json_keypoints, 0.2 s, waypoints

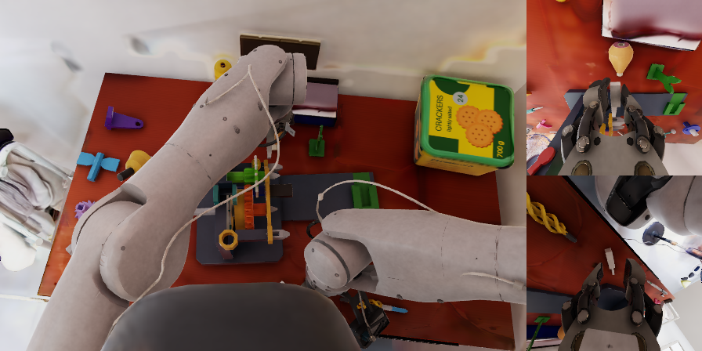R 220 -111 56, -24 11 -96, -63 74 24, 38. L 570 -39 106, 20 0 -98, 3 -100 1, 17. Camera 167 -24 852, 37 0 -93, 0 -100 0
{"right": {"points": [248.3, -124.1, 172.1, 237.9, -132.6, 49.4, 201.1, -90.0, 63.2]}, "left": {"points": [546.4, -39.3, 223.4, 570.5, -57.7, 105.8, 569.4, -20.9, 105.6]}}

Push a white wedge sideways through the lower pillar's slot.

{"right": {"points": [232.4, -116.1, 171.7, 240.9, -131.3, 49.4, 198.7, -91.2, 55.5]}, "left": {"points": [546.4, -39.2, 223.3, 570.2, -49.3, 105.7, 569.5, -29.3, 105.5]}}
